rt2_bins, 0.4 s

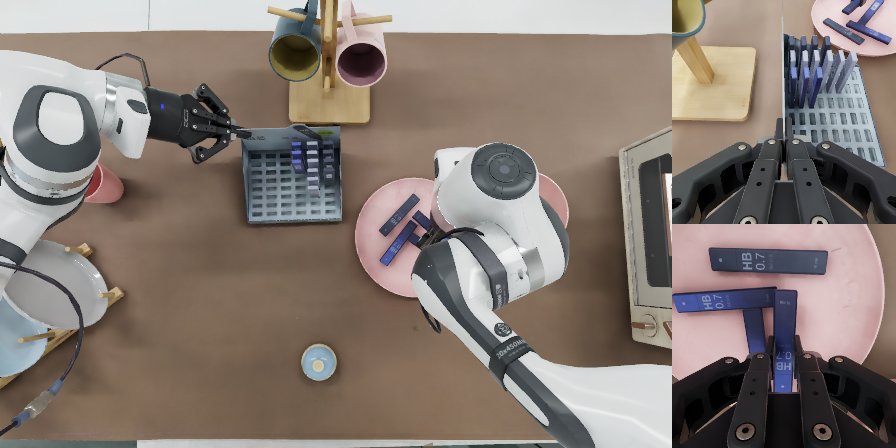R 522 -187 46, -9 0 -100, 74 -67 -7, 18. L 681 155 130, 1 -77 -63, -100 -1 0, 3. Camera 439 -1 854, 12 0 -99, -1 -100 0

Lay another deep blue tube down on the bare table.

0 118 151 131 130 125 187 254 128 128 128 128 128 128 255
